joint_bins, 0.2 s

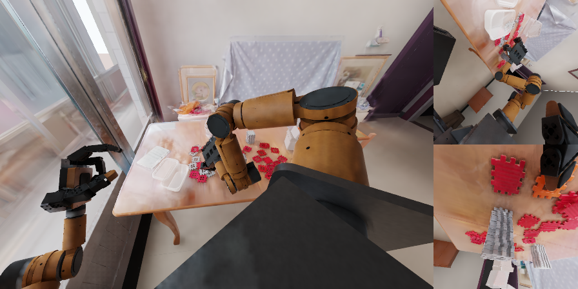R joints -21 93 100 93 44 -110 -34, 556 -425 29, -9 -57 -82, -67 64 -38, 69, tips -89 -73 149, -118 -141 150, -93 -161 152, -38 -91 41, -19 -109 34. L joints -90 -103 -95 93 21 43 89, 523 40 329, -39 -92 2, 92 -39 10, 69, tips -94 70 152, -117 143 154, -92 160 151, -37 91 42, -18 109 35. Torso joints 477. Base. Head -38 42. Camera 79 -39 686, 59 -46 -66, -61 -79 0

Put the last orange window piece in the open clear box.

128 126 132 121 124 131 120 116 129 128 128 128 128 128 128 128 128 128 128 128 128 128 128 128 128 128 128 128 128 128 115 128 128 128 128 128 128 128 128 128 128 128 128 128 128 128 128 128 128 128 128 128
